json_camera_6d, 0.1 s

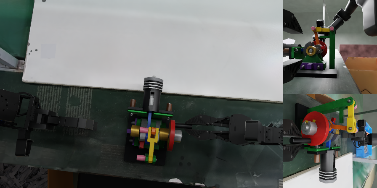R 147 98 834, -86 0 51, 11 -98 19, 15. L -141 92 813, 99 11 -2, 0 19 98, 59. Camera 893, 0 -19 -98
{"right": {"position": [0.147, 0.098, 0.834], "rotation": [-0.500, -0.218, -0.838, 0.115, -0.976, 0.186], "gripper": 0.015}, "left": {"position": [-0.141, 0.092, 0.813], "rotation": [-0.112, 0.976, -0.186, -0.003, 0.187, 0.982], "gripper": 0.059}}

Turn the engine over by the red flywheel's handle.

{"right": {"position": [0.146, 0.107, 0.845], "rotation": [-0.499, -0.219, -0.839, 0.112, -0.976, 0.187], "gripper": 0.000}, "left": {"position": [-0.141, 0.092, 0.813], "rotation": [-0.113, 0.976, -0.187, -0.004, 0.187, 0.982], "gripper": 0.060}}
